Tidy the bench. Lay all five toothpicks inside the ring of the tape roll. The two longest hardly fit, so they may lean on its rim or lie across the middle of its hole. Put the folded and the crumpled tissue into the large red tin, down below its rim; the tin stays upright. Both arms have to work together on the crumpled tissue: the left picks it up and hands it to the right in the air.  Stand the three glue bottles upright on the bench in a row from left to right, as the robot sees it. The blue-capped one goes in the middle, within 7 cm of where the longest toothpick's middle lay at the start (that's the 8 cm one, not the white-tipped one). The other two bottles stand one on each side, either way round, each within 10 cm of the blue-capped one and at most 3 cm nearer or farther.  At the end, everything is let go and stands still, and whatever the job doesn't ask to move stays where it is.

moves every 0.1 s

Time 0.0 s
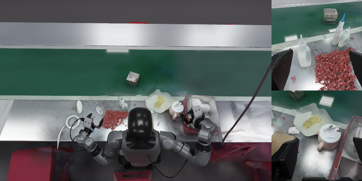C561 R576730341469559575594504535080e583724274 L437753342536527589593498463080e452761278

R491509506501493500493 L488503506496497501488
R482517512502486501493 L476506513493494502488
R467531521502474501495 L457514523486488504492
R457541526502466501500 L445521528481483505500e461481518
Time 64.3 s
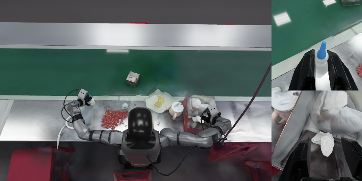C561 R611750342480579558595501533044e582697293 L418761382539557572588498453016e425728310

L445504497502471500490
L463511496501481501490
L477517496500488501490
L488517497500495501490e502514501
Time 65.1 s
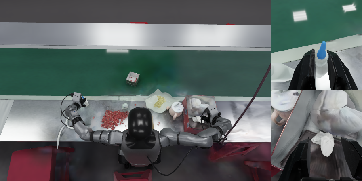C561 R611750342480579558595501533044e582697293 L406767382522556580597499474016e426733310

L497501497
L497502497
L497502497
L497502497
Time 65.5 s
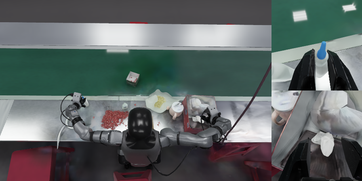C561 R611750342480579558595501533044e582697293 L406767382522556580596499474016e426733310

L497501498
L498501498
L498501499
hold
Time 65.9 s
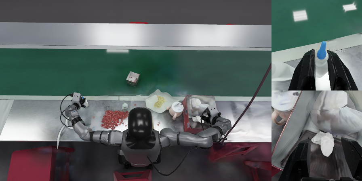C561 R611750342480579558595501533044e582697293 L406767381522556580597499474016e426733310

hold
hold
hold
L500501499499500500530
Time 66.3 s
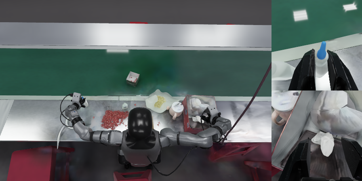C561 R611750342480579558595501533044e582697293 L406767381522556580597499474018e426732310

L500501499499500500530
L498493490500500500525
L496485481501500500506
L505482473505505498500
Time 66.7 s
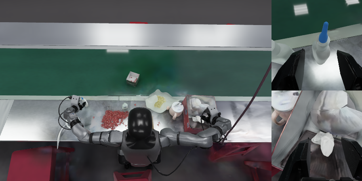C561 R611750342480579558595501533044e582697293 L403769374520561576597499475045e425731305

L517481474510510495500
L537488480515515494500
L551490489518518493500
L566493497518518493500
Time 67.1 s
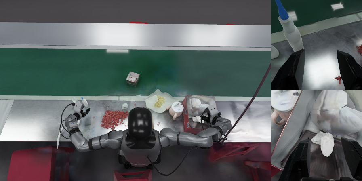C561 R611750342480579558595501533044e582697293 L415770364537552577591495459045e425730293

L572492502516517494500
L576493505514515495500
L576494505512513496500e508518486
L577499504508510497500e508519490
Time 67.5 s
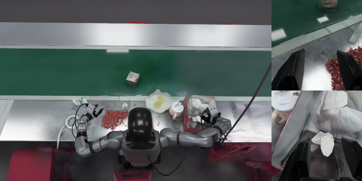C561 R611750342480579558595501533044e582697293 L440769365553538576583497444045e427735287

L577502503505508498500
L573504503503505500500
L568506502501502501500
L557508501499500501500
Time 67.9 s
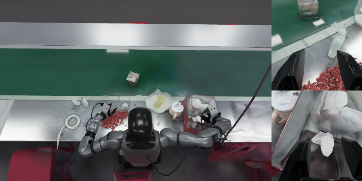C561 R611750342480579558595501533044e582697293 L464770367556535575580500440045e428740288

L549508500498499502500
L535508499497498501500
L527506497497499501500
L515503497
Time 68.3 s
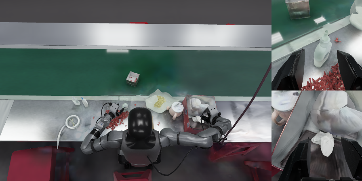C561 R611750342480579558595501533044e582697293 L475772367554539575581501442045e429744292

L509501497
L504499498e503506497
L504497499
L503496500
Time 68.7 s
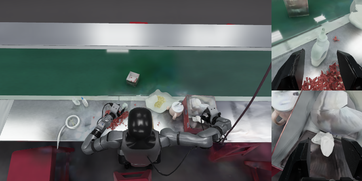C561 R611750342480579558595501533044e582697293 L476773367553540575581500442045e430745292

L503496500
L502497500
L501498500
hold
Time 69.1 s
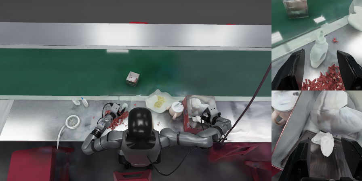C561 R611750342480579558595501533044e582697293 L476772367554539575581500442045e430746293

hold
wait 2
L507503509
L513506519
L514512520
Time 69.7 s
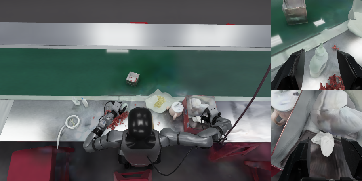C561 R611750342480579558595501533044e582697293 L480771371555536576581500441045e431749296

L510517514496500501500
L505513506497500501500
L502508502
L500505499
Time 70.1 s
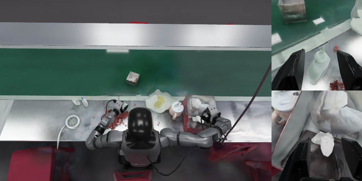C561 R611750342480579558595501533044e582697293 L482774374555538575581500441045e433751300

L500503500
L501502500
hold
hold
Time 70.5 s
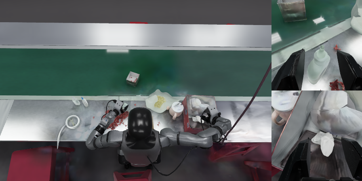C561 R611750342480579558595501533044e582697293 L482775374555538575581499441045e433751300

hold
hold
L500499500500500500460
L500500500500500500460
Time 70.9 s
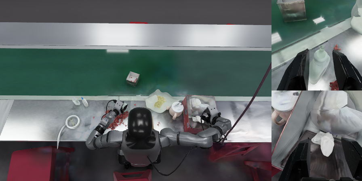C561 R611750342480579558595501533044e582697293 L482775374554538575581500441022e433751300

L500500500500500500468
L500499500500500500488
L496487501500499500490
L491475502500498500490
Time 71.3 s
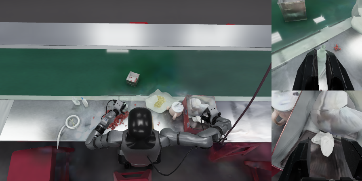C561 R611750342480579558595501533044e582697293 L481773374554539575581500441010e432750300

L470470507501492499490
L452472510501487499490
L436481513501481499490
L429484515502479499490
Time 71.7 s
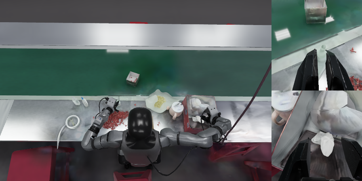C561 R611750342480579558595501533044e582697293 L466767376541540582589500455010e429745297

L425491514502477499490
L422493512502477500490e502502491
L423496509502477500490e503505494
L422499506501477501490
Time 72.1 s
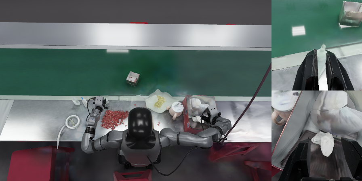C561 R611750342480579558595501533044e582697293 L442766381520539590598498479010e429745294

L431504503500480502490
L441507502500482501490
L461511502501488501490
L476514501501493501490
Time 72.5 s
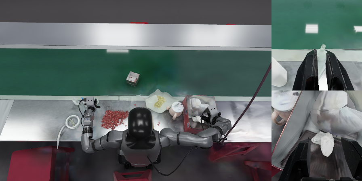C561 R611750342480579558595501533044e582697293 L425769382503539592600498497010e430746294

L488516500501497501490
L494515499
L496508500
L497502500
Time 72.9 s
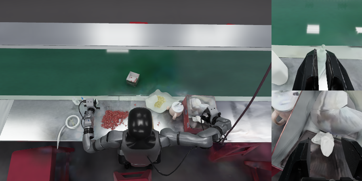C561 R611750342480579558595501533044e582697293 L424774382502538592600499499010e431749294

L497500500
L497500499
L497500499
L497500499
L497500499
L497500499
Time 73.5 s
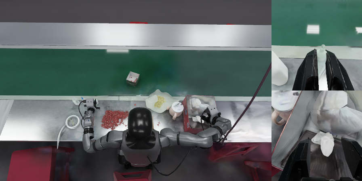C561 R611750342480579558595501533044e582697293 L423774382502538592600499499010e431749295

L497500499
L498500499
hold
hold
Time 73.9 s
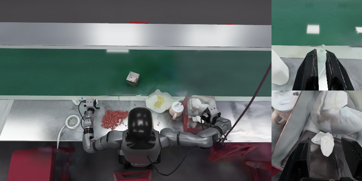C561 R611750342480579558595501533044e582697293 L423774382502538592600499499010e431748294

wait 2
L500500500500500500536
L500500500500500500536
L500494491500500500528
L500487482500500500508
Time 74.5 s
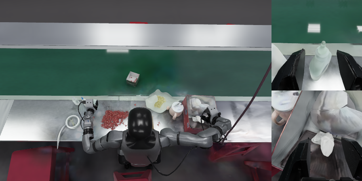C561 R611750342480579558595501533044e582697293 L422774379501540591600500499045e431747292

L502480475
L504474475503501499500
L504477481504501499500
L503480487504501499500
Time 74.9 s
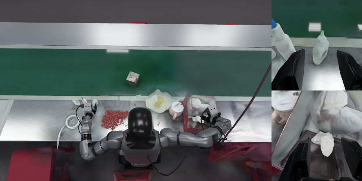C561 R611750342480579558595501533044e582697293 L422768370500540592600501499045e431743284

L502488495503501499500
L502493498
L502498500
L502499500
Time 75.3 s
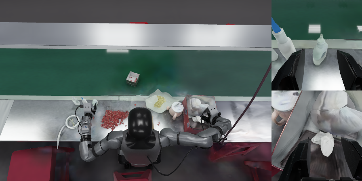C561 R611750342480579558595501533044e582697293 L422766369501539592600502499045e431742282

hold
hold
hold
hold
hold
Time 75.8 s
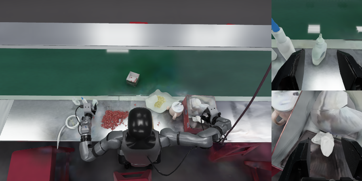C561 R611750342480579558595501533044e582697293 L422766369501539592600500499045e431743282

hold
hold
hold
hold
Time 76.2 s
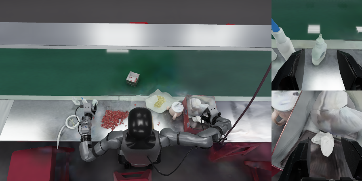C561 R611750342480579558595501533044e582697293 L422766369501538592600500499045e431743282

hold
hold
hold
hold
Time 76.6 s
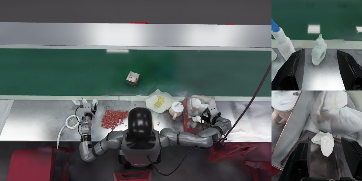C561 R611750342480579558595501533044e582697293 L422766369501538592600500499045e431743282

hold
hold
hold
hold
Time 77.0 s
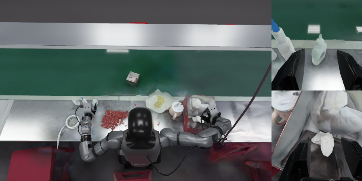C561 R611750342480579558595501533044e582697293 L422766369501538592600500499045e431743282

done
